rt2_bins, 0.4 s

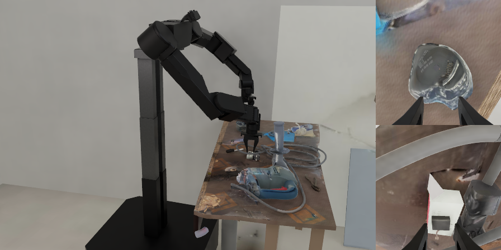R 483 84 35, 2 -20 -98, 99 11 0, 26. L 398 444 117, 6 -13 -99, -91 -42 0, 33. Base. Camera 698 -1629 792, -28 90 -34, 95 30 0

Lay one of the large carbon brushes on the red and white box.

0 128 127 135 126 127 128 181 128 128 128 128 128 128 168 128 128 128
